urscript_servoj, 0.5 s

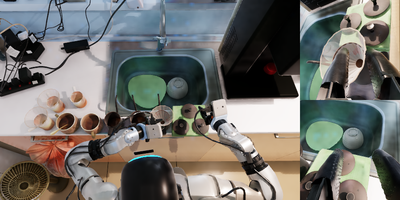R joints 23 -74 -31 -33 93 36 -16, 287 -253 159, 87 11 -48, 12 -99 -1, 39. L joints -60 48 -57 -37 -40 46 -8, 255 -62 127, 34 -80 -49, -87 -8 -49, 21. Camera 11 -5 862, 44 -4 -90, -14 -99 -3
servoj([0.4074, -1.2931, -0.5328, -0.5795, 1.6208, 0.6271, -0.2879]) # right
rq_move(128) # right
servoj([-1.0552, 0.8421, -0.9873, -0.6510, -0.7043, 0.7989, -0.1447]) # left
rq_move(186) # left

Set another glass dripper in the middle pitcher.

rq_move(127) # right
servoj([-0.7149, 1.3287, -0.6621, -0.8654, -0.9238, 0.7336, 0.0334]) # left
rq_move(182) # left
